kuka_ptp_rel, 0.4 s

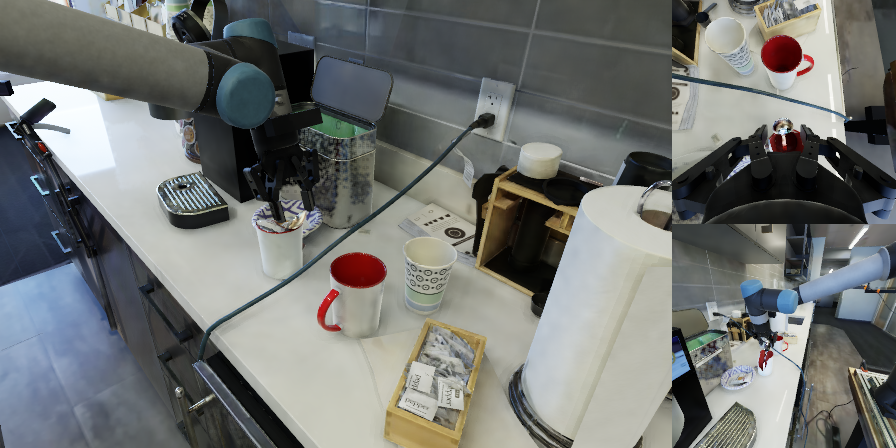R joints -185 -69 91 -114 -111 86, 622 -9 150, -1 -36 -93, -100 2 1, 52. Camera 227 -560 545, 56 63 -53, 75 -66 1

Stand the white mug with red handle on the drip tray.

PTP_REL {A1 0.55, A2 -2.08, A3 -1.72, A4 3.28, A5 0.05, A6 -0.47}
GRIP(52.1)
